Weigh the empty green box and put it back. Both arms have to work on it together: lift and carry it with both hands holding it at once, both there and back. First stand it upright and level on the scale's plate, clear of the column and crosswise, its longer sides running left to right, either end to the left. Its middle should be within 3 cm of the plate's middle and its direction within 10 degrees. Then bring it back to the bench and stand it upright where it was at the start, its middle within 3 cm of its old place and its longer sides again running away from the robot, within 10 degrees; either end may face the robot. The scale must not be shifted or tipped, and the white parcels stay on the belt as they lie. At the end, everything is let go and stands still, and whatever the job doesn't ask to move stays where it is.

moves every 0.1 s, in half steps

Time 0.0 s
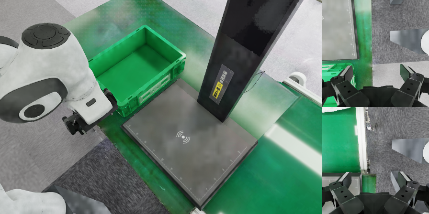C561 R541646229500600500428500431085e457560146 L453645318499600499427499432085e369561236

R493500510500496500483 L499500510500502500483
R488500522500494497483 L499500521503506500483
R473502544500488497485 L496502543506512500484
R462504562500482494500 L494504563507518501500
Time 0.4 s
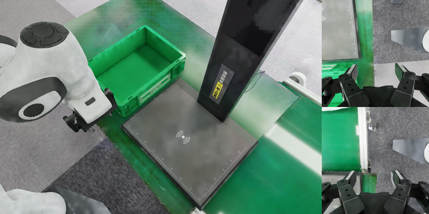C561 R540646231502600500430501429068e457560146 L453645320500600501425501433068e369561236

R449506579500478494500 L492508580507520501500
R446510586498478496500 L494512589507522504500
R444512590500480497500 L494514595507524504500
R446516591499480499500 L496516596506524505500
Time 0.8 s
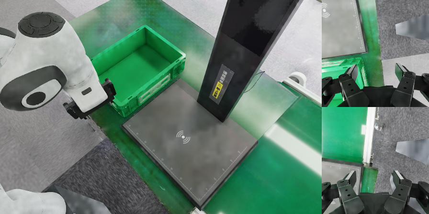C561 R532646242507600501440505420068e458560146 L452645330502600505419505442068e371559240

R447516593499480499500 L496518596507524507500
R446518594499482499500 L496518596507524507500
R446518594499482499500 L494518595509524505500
R445518596497482497500 L494518595509524505500
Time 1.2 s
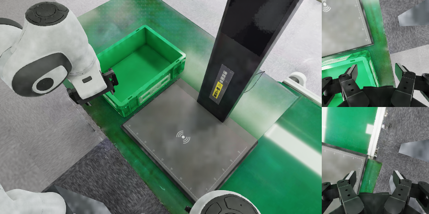C561 R525647254510599502450507413068e462557150 L452646342503600509413507451068e376556246

R443520594497482497500 L493518597509524505500
R444520593497480497500 L493520597509524505500
R444522593497480497500 L493520597509524505500
R449522591497480497500 L493522597509524505500
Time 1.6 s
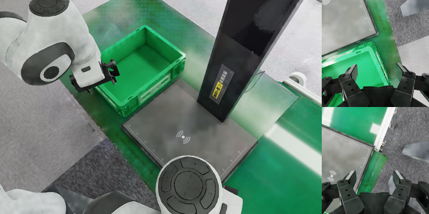C561 R517648266513599504461508408068e465555156 L451647353505599513408509462068e380554252

R449522591497480497500 L493524597510526507500
R451522591497480494500 L493524597510526507500
R453524590495480493500 L494524595510526507500
R453526590495480493500 L494526595509526505500
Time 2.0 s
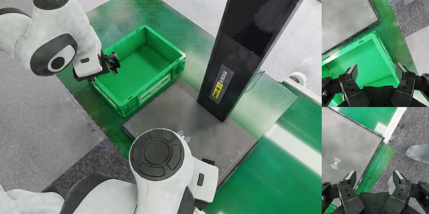C561 R510650278515599506473509404068e469554164 L451649365506598517404511474068e385553259

R453526590497480492500 L496526596509524505500
R454528591497478492500 L497526595509524505500
R453528593497478492500 L501528593510526504500
R453528593497478492500 L505528592509526502500
